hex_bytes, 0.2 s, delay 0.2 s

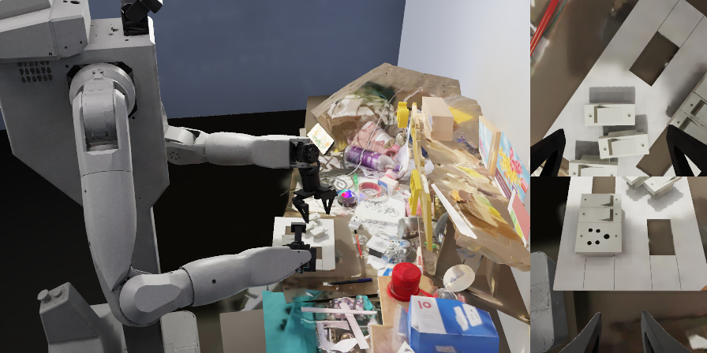R 95 1237 1371, 5 70 71, 100 -1 -7, 31. L 164 1220 1566, 19 94 -29, -85 1 -53, 79. Base. Camera 1307, 0 56 83, 100 0 0

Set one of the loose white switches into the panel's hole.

7FD8017FE800800800A8B7B179C8D17F37FF7C91C3800800800
